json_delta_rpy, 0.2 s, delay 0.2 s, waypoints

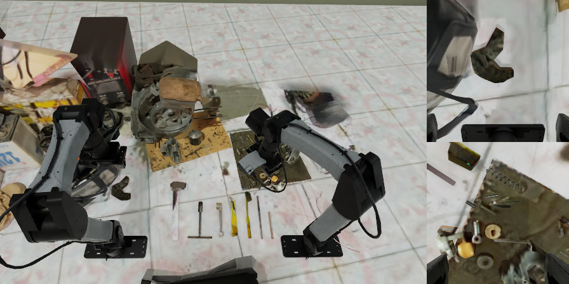R 240 -164 126, 1 4 -100, 81 58 3, 71. L 216 344 180, 0 0 -100, 0 -100 0, 86. Camera -177 18 881, 57 -2 -82, -1 -100 1

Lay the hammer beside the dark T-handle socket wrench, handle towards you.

{"right": {"position": {"x": -11.8, "y": -143.5, "z": 24.1}, "rotation": {"roll": -2.2, "pitch": 1.1, "yaw": -29.4}, "grip": 0.87}, "left": {"position": {"x": -0.1, "y": -0.8, "z": -0.3}, "rotation": {"roll": -0.1, "pitch": 0.1, "yaw": -0.3}, "grip": 0.90}}
